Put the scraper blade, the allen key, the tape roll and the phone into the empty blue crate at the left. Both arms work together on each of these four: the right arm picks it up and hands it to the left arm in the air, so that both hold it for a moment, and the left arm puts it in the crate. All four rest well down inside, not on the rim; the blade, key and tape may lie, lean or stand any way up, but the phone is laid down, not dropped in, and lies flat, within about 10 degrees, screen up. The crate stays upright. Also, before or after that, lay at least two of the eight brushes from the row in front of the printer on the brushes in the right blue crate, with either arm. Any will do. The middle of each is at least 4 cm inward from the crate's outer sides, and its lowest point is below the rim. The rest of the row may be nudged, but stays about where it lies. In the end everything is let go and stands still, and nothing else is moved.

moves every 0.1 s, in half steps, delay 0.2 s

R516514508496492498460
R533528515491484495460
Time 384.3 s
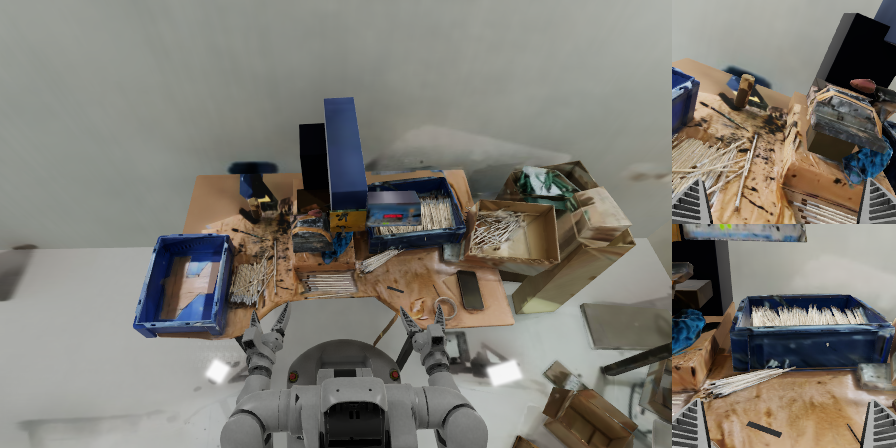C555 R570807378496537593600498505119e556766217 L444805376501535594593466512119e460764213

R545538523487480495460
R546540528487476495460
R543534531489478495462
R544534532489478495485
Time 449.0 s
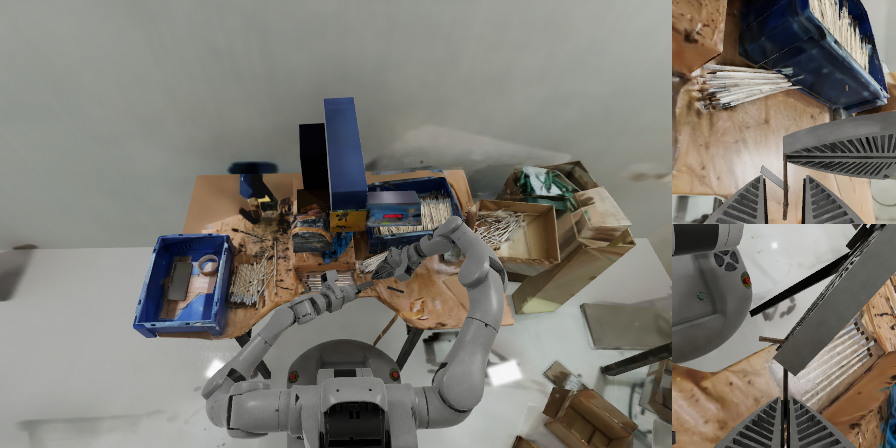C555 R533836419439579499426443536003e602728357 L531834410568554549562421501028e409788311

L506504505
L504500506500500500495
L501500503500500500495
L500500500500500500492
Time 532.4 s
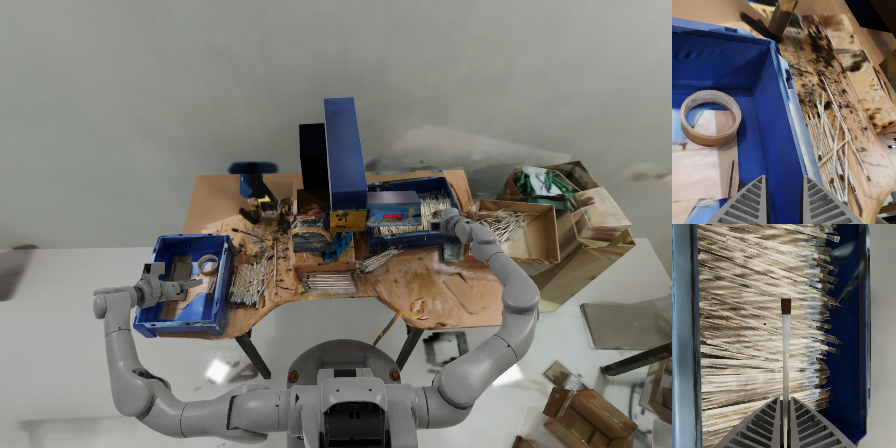C555 R600823487487568572492427567003e617740342 L370817405542573553590462480025e379738293

R485520526
R484520523504500502500e472534515
R483520520e476534512
R490530511
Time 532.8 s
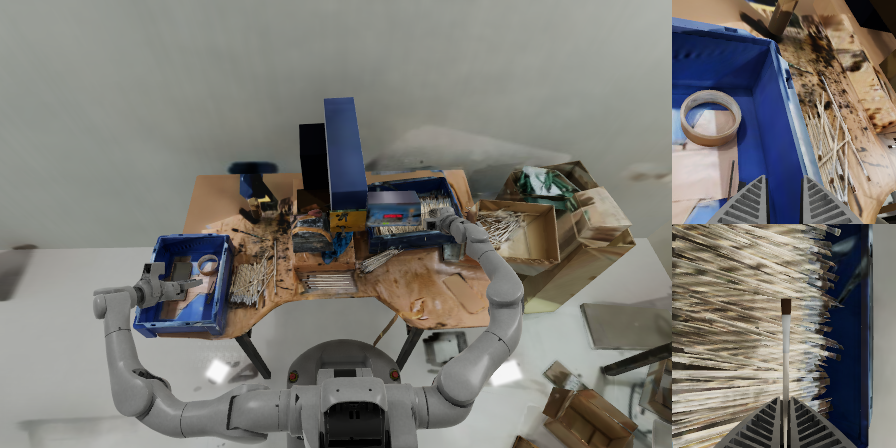C555 R598826493487566574492425565003e611746347 L370817405542573553590462480025e379738293

R490520511
R491504509
R491500509503500504500
R492500512
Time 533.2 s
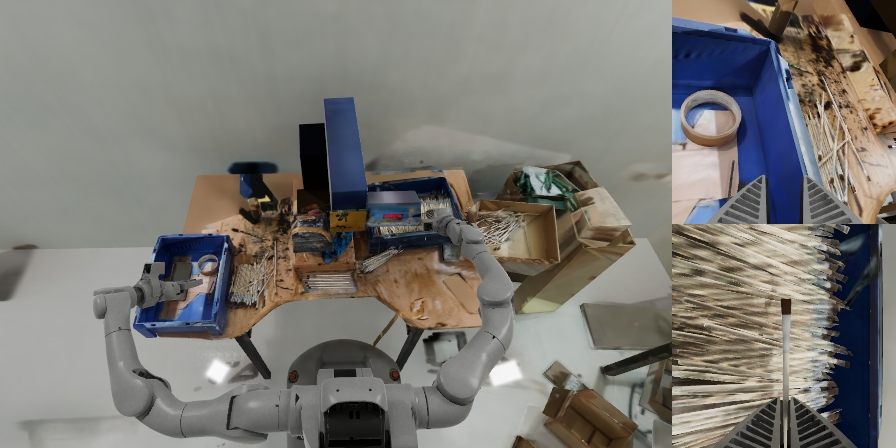C555 R597832494487566574492425566003e608750349 L370817405542573553590462480025e379738293

R493504510
R491502509
R490502511
R492502512504500502500
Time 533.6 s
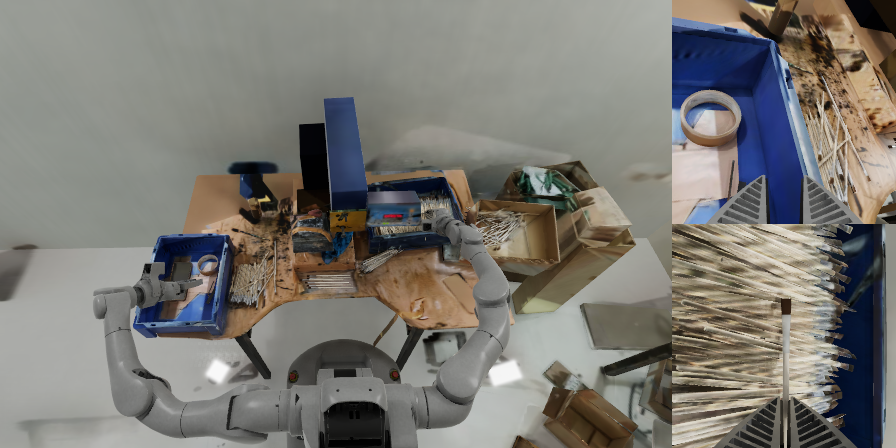C555 R596834495487566574492425566003e606752349 L370817405542573553590462480025e379738293

R494498508
R495496504
R495492504
R495492504
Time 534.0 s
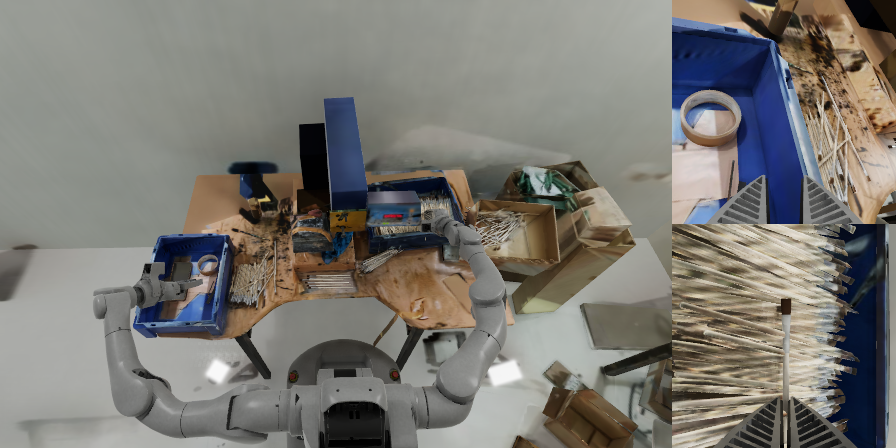C555 R596835495487565574492424565003e604753350 L370817405542573553590462480025e379738293

R499492506
R504492506
R500492504
R495492504
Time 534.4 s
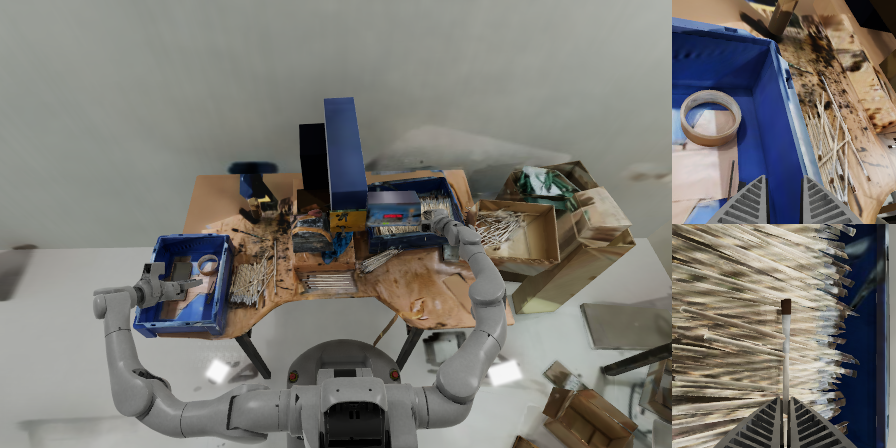C555 R596835495487565574492424565003e604753350 L370817405542573553590462480025e379738293

R499492506
R504490506
R502490505
R497492505
